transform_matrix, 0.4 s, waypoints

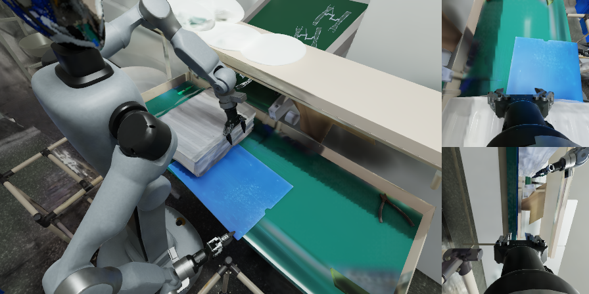R 132 -396 4, 98 -19 -1, 1 0 100, 45. L 459 -135 115, 3 -34 -94, -100 -8 0, 102. Camera -159 -593 912, 49 45 -75, 69 -72 1
right matrix: 0.195 0.006 0.981 0.132 0.981 0.004 -0.195 -0.396 -0.005 1.000 -0.005 0.004; gripper: 0.045
left matrix: 0.074 -0.997 0.026 0.459 -0.935 -0.078 -0.345 -0.135 0.346 0.001 -0.938 0.115; gripper: 0.102

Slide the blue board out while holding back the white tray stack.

right matrix: 0.194 0.007 0.981 0.136 0.981 0.003 -0.194 -0.396 -0.004 1.000 -0.006 0.004; gripper: 0.000
left matrix: 0.076 -0.997 0.026 0.459 -0.935 -0.080 -0.344 -0.135 0.345 0.001 -0.938 0.115
